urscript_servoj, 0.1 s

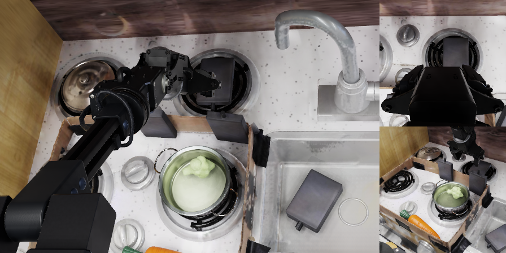R joints 1 11 28 7 23 -4, 362 15 84, 46 4 -89, -1 -100 -5, 52. Camera 9 -191 705, 41 28 -87, 9 -96 -26
servoj([0.0240, 0.1867, 0.4906, 0.1305, 0.4086, -0.0642])
rq_move(4)

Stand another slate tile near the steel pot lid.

servoj([-0.0070, 0.2641, 0.4022, 0.0908, 0.5252, -0.0523])
rq_move(0)
